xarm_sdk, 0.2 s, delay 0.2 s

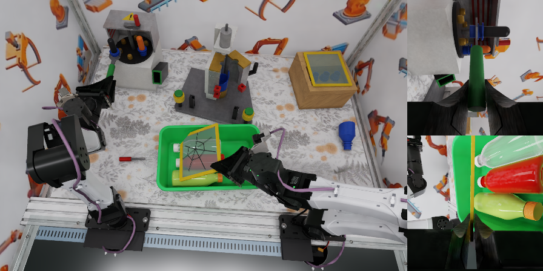R 150 4 143, 60 68 -42, -4 -50 -87, 4. L 417 375 189, 100 2 2, -2 -1 100, 20. Camera -131 35 850, 47 1 -88, 5 -100 1
right.set_servo_cartesian([149.8, 3.9, 142.8, -116.0, -15.5, -33.7])
right.set_gripper_position(36)
left.set_servo_cartesian([417.4, 375.3, 189.1, 88.6, -0.4, 91.2])
left.set_gripper_position(181)

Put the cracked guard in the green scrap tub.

right.set_servo_cartesian([149.5, 3.2, 140.8, -116.0, -15.4, -33.6])
right.set_gripper_position(0)
left.set_servo_cartesian([413.6, 374.4, 200.5, 87.6, -0.2, 90.0])
left.set_gripper_position(32)
